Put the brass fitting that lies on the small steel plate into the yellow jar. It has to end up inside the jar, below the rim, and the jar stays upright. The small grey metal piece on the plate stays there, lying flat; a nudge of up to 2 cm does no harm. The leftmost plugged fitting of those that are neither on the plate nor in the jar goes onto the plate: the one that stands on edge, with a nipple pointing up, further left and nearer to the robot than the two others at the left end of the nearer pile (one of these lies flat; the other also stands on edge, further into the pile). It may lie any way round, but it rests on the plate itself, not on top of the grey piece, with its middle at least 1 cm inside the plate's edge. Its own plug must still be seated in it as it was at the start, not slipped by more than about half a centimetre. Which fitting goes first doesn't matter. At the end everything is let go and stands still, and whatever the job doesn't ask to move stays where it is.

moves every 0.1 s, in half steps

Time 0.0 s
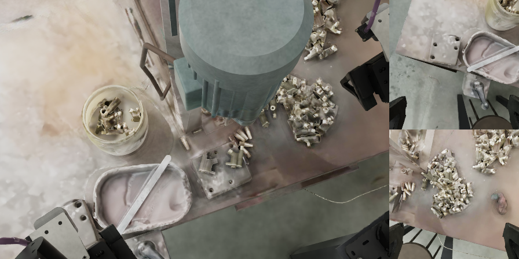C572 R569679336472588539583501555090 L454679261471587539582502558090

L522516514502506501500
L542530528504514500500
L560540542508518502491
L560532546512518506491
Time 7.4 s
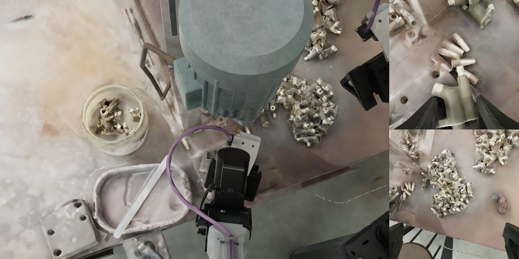C572 R569679336472588540583501555089 L521743313518575564596501471034

R485534495504504502494 L480472474
R477552488505506503488 L463452463496492500490
R473550491509508505492 L448432456496486500490
R477540497512510506500 L445432458496484500490
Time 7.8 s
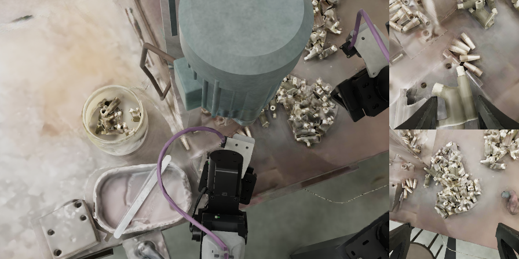C572 R566689333472588538583502555076 L516735310516575564597501475034

R477540502515512505491 L435450456491478500490
R474544502517514506491 L424466455487474500490
R474542502514514507495 L423470461487472498490
R473542504516514508490 L418462472489468499490
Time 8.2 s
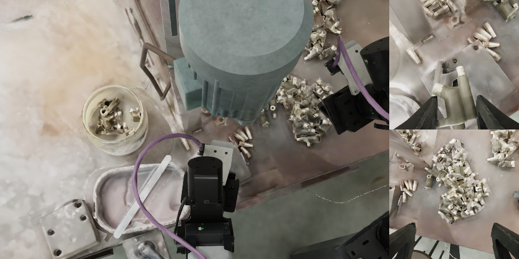C572 R562699331473587542585501553066 L506731304510579561599499485034

R472544506516516508490 L413456481491464500490
R473542504516514508495 L418456485494466499490
R475540505516514508491 L414456492494466499490
R476538508516516508491 L413456498493466501490
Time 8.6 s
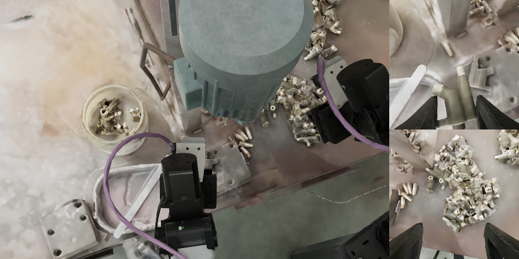C572 R557708329474585546587500550053 L494726304501581559600499500034

R474538507516514508494 L415456504493466501490
R472540506516514508487 L415462513491466500490
R472542506516516508487 L415474513487468498490
R471540508515516510493 L417478514486468497490
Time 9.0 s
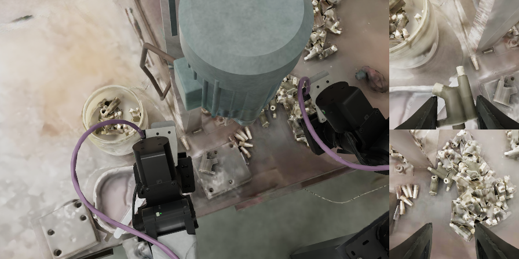C572 R554716327474583550588499547038 L483719308494581558599499513034

R470544510515516510495 L418476519487468498490
R469546513513516509495 L419474522487470498490
R469546511512514506500 L421476523487470498490
R468544515512514506500 L421484527487470498490
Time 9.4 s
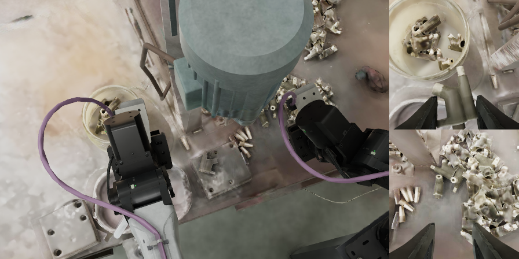C572 R548727327475581554590499544033 L469714316486583554596499526034

R466542519512514508500 L424490531487472498490
R466540519512514508500 L429496533489474499490
R468534519510512507500 L442510534489478499490
R470526519510510507500 L457520527491482500490
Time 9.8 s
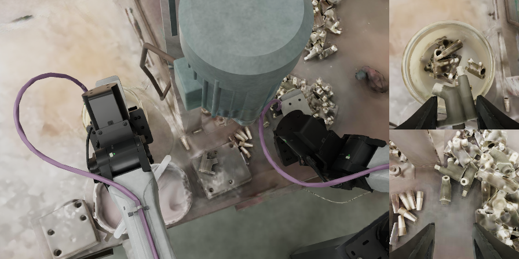C572 R543734328476579556592499540033 L460713325482585550594500535034

R475518519509510505500 L468524524492486498490
R481516515507508504500 L472522519494488499490
R489510512505506503500 L477510511496490500490
R492506512505506503500 L478506507497490501490
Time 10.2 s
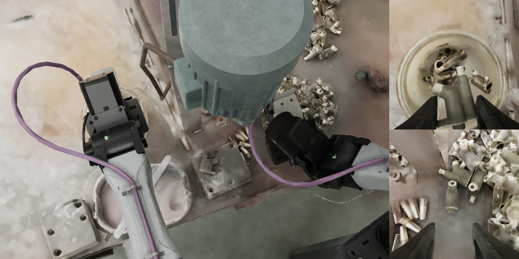C572 R540738329476578557592500538033 L458717329482586548593500536034

R493506510505506503500 L481504506497492501490
R494510508504506500500 L480506508497492501490
R495510506504504500500 L482508509497492501490
R495508506504504500500 L484510505497492501490
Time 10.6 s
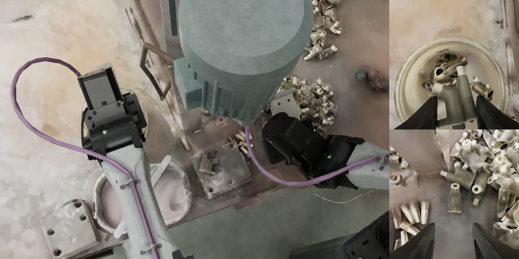C572 R539739330476578558593500537033 L457719332482586548593500537034

R494508508504504500500 L484508505497492501490
R495508506 L484506505497492501490
R497506505 L485502503499492502490
R498500504 L486500497499492502490
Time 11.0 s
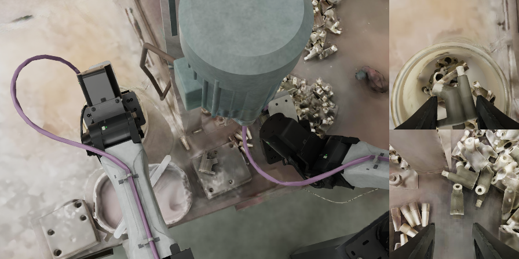C572 R538741330477578558593500537033 L456720333481586548593499537034

R500496504 L488498494497492501490
R501498503 L488498494497492501490
R503498504 L488498494497494501490
R503498504 L488500494497494501490
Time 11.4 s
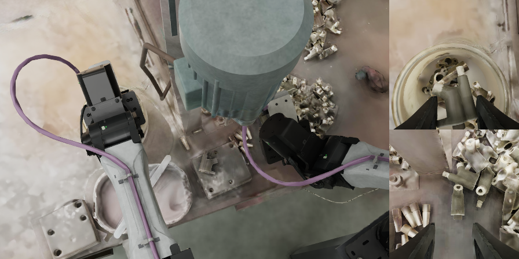C572 R538740330476578558593501537033 L456719333481586548593499537034

R503498504 L488502494497494501490
R503498504 L489502495497494501490
R501498503 L489502495497494501490
L489502495497494501490
L489500495497494501490
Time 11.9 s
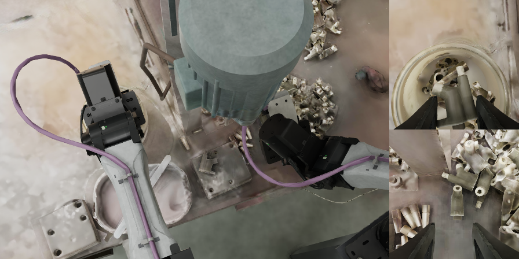C572 R538740330477577559593500536033 L456720333481586548593499537034

L489500495497494501490
L490500493497494501490
L490500493497494501490
L492500494497494501490
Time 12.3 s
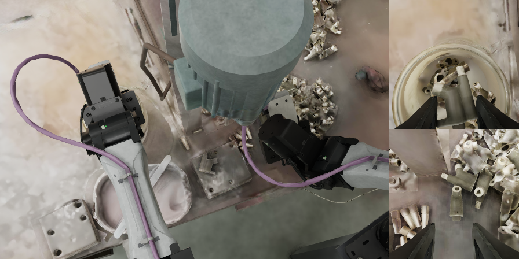C572 R538740331477577560593500536033 L456720334481586547593500538034

L492500494497494501490
L492500494
L492500494
L492500494
L494500495
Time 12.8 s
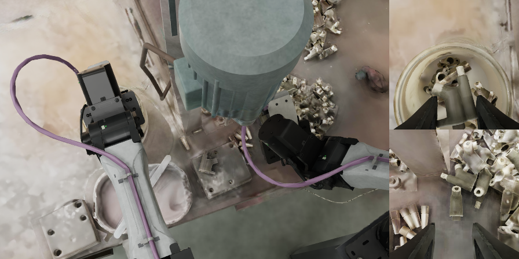C572 R538740331478577560593500536033 L456720333480586547592500538034

L493500496
L493500496
L493500496
L496500495
L494500495
R498516513498500499500 L490514497
R496528521496498498500 L487526500
R495528522 L487530500
R491522522497496501500 L487534498
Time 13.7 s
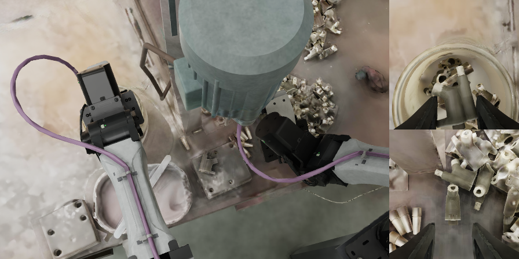C572 R539745332480578559594498535033 L455721334480586546592500539034

R487514520498494504500 L488536496
R486514520498494504500 L491534495
R486512518498494504500 L491532495
R486508515498494504500 L491528495
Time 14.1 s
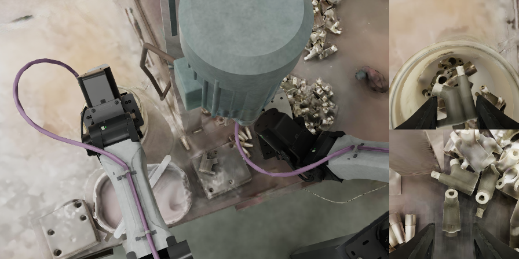C572 R538748334480579558594498535033 L455725334480586546592500539034

R486506515498494504500 L491526495
R486506515501494503495 L491528495
R487508516501496503495 L494530495
R489506512 L494526495
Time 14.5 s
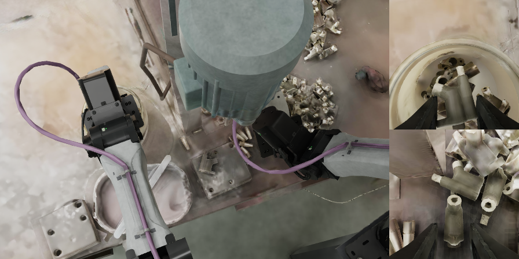C572 R537751336479579557593498536029 L455727334480586547592500539034

R490500511 L494522495
R491496509 L494516495
R492494507 L495514493
R495496506 L495514493
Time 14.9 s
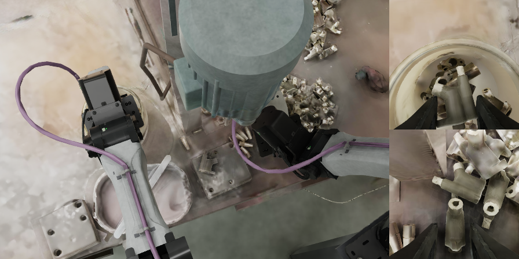C572 R537751336479579558593499536029 L454727334480586547592500539034

R495496506 L496516491
R495496504 L496514491
R495496504 L496514491
R495498504 L496514491
R495496504 L495514493
R495498504 L495514493
R495498504 L495510493
